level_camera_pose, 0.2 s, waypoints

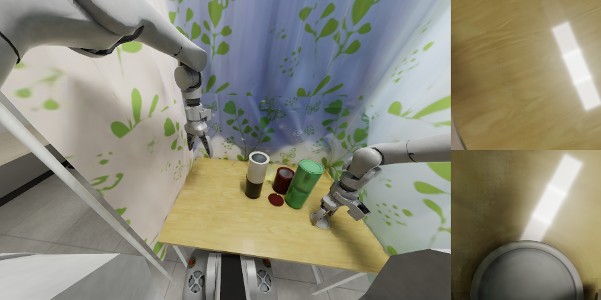R 493 666 339, 1 100 -1, -93 0 -36, 96. L -128 391 530, 0 100 0, 87 0 -49, 119. Base. Camera 696, 0 58 81, 100 0 0
R623667335501600499407500464096 L468598383500600500587500451119 B500500500

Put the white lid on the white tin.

R623667335500600500407500464098
